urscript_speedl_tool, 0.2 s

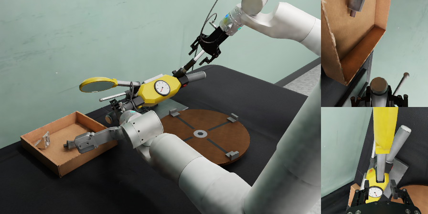R 122 414 1056, -55 77 32, 71 64 -30, 41. L -128 522 872, -35 36 87, -39 -90 21, 29. Camera 613, 0 50 87, 100 0 0

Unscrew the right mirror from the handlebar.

speedl(in_tool([0.005, 0.000, 0.094, 0.00, 0.00, 0.00]), a=5) # right
rq_move(109) # right
speedl(in_tool([0.000, 0.000, 0.000, 0.00, 0.00, 0.00]), a=5) # left
rq_move(255) # left
